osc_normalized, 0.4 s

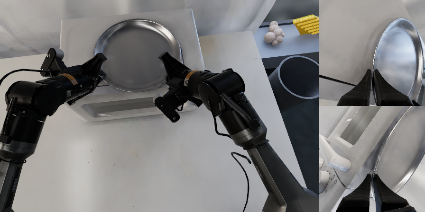R 455 -88 277, 56 30 -78, 58 53 62, 5. L 484 105 278, 58 -34 -74, 39 -69 61, 5. Camera 197 -30 781, 34 -4 -94, -11 -99 0

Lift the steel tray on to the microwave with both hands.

[0.003, -0.002, 0.006, 0.000, 0.000, 0.000, 1.00, -0.001, -0.001, 0.003, 0.000, 0.000, 0.000, 1.00]
